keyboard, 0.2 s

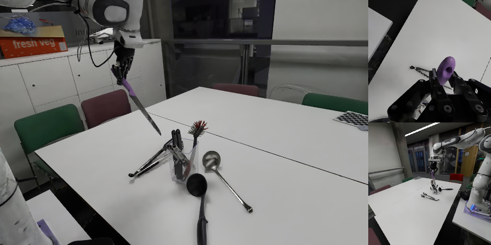R -260 210 873, -30 93 21, 24 -14 96, 27. Camera 639, -3 42 91, 100 6 0

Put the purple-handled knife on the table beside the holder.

> a23 f8 w11 q2 l4 x27
